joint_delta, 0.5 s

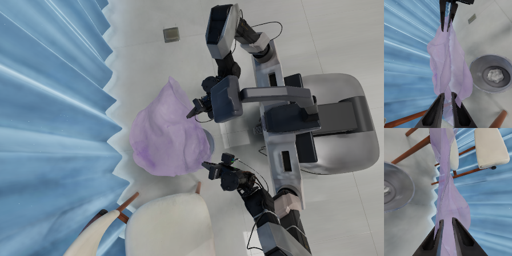R joints 62 98 -32 -71 -42 -101, 332 -46 540, 80 35 -49, 49 8 86, 14. L joints -55 68 -22 -39 34 81, 291 159 557, 69 -36 -63, -69 -4 -73, 11. Camera 340 125 1298, -2 -15 -99, -99 10 0

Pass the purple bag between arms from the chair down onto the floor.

R498500497499500499486 L499502506493501506538
